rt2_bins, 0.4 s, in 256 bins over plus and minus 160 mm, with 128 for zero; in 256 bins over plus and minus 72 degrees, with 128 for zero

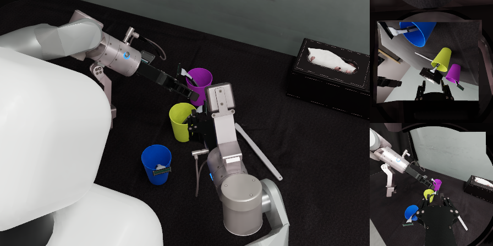R 432 -39 199, 79 53 -32, 56 -83 0, 34. L 512 35 145, 31 -71 -64, 54 68 -50, 53. Camera -115 -229 938, 55 24 -80, 39 -92 0

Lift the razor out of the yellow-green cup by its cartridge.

0 124 132 132 128 131 129 135 128 124 129 133 121 113 70
